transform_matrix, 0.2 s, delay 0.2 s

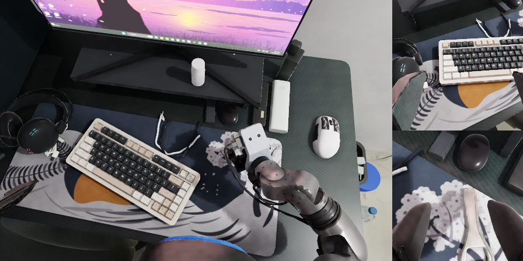R 308 -80 56, 69 36 -63, 47 -88 0, 54. L 163 338 225, 71 -42 -57, -49 -87 3, 82. Camera 90 11 670, 37 3 -93, 8 -100 0
right matrix: 0.555 0.466 0.690 0.308 0.296 -0.885 0.359 -0.080 0.778 0.005 -0.629 0.056; gripper: 0.054
left matrix: 0.505 -0.493 0.708 0.163 -0.259 -0.869 -0.421 0.338 0.823 0.029 -0.567 0.225; gripper: 0.082

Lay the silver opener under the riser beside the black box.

right matrix: 0.557 0.500 0.663 0.298 0.318 -0.866 0.387 -0.094 0.767 -0.005 -0.641 0.056; gripper: 0.060
